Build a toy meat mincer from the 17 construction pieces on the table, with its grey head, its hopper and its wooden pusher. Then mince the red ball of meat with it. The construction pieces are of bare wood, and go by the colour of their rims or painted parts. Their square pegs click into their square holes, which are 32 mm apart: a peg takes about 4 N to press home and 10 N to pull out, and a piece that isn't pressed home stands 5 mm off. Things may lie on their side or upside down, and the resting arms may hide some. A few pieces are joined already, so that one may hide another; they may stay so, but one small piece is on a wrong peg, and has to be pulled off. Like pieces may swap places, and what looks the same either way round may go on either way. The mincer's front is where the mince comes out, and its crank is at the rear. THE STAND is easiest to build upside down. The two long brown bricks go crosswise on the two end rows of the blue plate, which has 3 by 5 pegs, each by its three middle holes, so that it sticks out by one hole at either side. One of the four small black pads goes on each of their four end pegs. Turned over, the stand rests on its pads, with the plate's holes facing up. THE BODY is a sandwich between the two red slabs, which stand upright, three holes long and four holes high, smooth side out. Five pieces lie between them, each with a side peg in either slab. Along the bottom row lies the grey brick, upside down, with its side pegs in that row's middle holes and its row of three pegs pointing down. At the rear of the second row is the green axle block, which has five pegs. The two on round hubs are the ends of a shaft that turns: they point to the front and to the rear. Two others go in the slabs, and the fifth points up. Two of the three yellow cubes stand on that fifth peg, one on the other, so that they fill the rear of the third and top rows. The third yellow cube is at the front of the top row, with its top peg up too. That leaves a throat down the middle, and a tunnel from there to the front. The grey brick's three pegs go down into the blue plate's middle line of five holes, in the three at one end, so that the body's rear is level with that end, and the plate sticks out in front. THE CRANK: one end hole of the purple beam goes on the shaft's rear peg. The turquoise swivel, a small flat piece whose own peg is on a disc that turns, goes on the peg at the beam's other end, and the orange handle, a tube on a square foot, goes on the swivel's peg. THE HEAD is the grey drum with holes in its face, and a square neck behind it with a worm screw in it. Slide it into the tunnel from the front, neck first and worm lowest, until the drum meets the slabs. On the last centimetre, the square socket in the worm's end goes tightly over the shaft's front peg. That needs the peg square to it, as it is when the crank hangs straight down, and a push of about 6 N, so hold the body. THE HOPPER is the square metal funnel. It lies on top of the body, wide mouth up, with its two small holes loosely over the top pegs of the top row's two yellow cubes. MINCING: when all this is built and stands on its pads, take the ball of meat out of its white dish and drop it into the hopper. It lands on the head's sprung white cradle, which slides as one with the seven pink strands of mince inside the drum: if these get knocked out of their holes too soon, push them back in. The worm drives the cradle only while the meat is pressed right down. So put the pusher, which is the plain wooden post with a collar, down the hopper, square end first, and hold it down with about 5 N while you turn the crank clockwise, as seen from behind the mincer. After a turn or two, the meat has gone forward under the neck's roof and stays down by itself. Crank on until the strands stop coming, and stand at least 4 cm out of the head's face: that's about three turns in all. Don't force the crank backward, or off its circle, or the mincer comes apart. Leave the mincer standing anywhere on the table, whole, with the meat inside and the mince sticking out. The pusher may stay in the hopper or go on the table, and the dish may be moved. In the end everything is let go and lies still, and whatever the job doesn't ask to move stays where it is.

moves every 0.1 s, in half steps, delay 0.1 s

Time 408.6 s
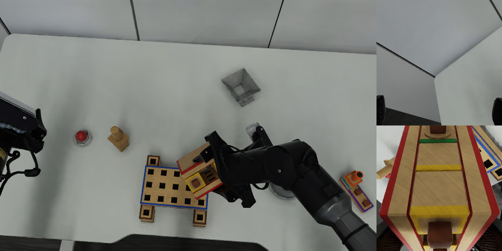C566 R510684306449584518549545425063 L417656333487542590571567478100

R484502497474524504490 L434542438473466492500
R486500497478520504490 L443540443475470494500
R486500497476522504490 L448544436475470492500
R484500497474524502490 L449548428473470490500
R486500495476520502490 L454548434475472490500
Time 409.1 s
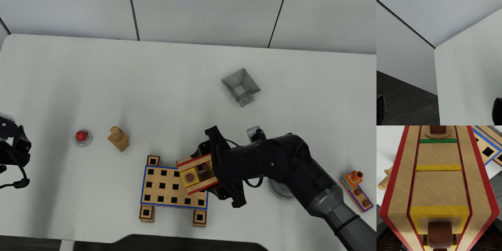C566 R508684307450585514533534412063 L408660323475553581579559486100

R486502495476522502490 L462560429471474491500
R488504495478520502490 L470566428471478491500
R488502495478520502490 L472566428469478491500
R490502495482514502490 L477556444473482494500
R488502495478518502490 L483542461480490498500
